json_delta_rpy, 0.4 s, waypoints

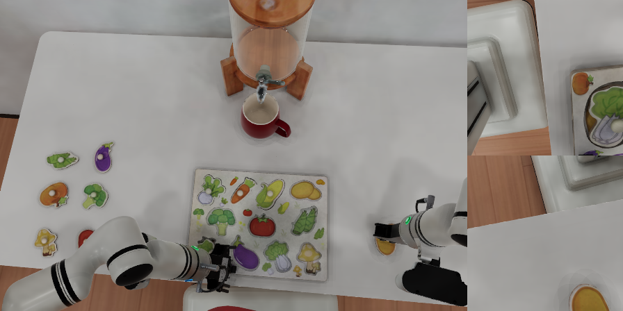R 212 -255 45, 0 0 -100, 24 97 0, 13. L 149 67 16, -7 -39 -92, 98 -18 1, 0. Camera 156 18 836, 28 5 -96, 0 -100 -5

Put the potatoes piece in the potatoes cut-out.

{"right": {"position": {"x": 55.5, "y": 83.4, "z": 4.5}, "rotation": {"roll": 0.2, "pitch": 0.3, "yaw": -40.9}, "grip": 0.00}}
